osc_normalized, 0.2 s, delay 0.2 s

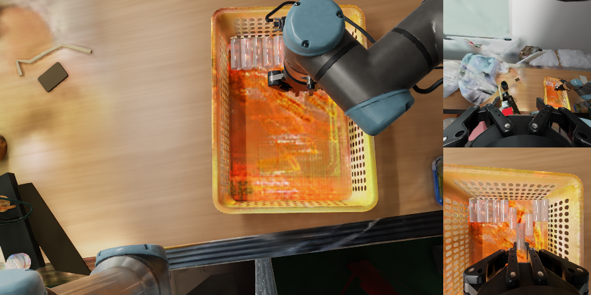R 453 47 50, 1 0 -100, -14 -99 0, 22. L 258 619 707, 47 -4 -88, 0 -100 4, 88. Camera 220 114 906, 17 12 -98, -14 -98 -15

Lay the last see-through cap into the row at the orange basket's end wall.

[-0.003, 0.000, -0.005, 0.000, 0.000, 0.000, 1.00, 0.000, 0.000, 0.000, 0.000, 0.000, 0.000, -1.00]
